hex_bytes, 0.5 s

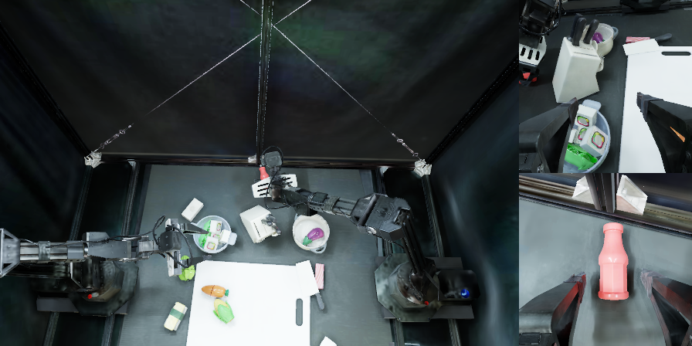R 55 1235 565, -25 77 58, 95 9 29, 55. L -124 1082 298, 92 36 17, 14 9 -99, 60. Camera 1256, 2 90 44, 100 -2 0

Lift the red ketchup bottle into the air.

7EE8008027FC7F47DEFFF800800800800800800000
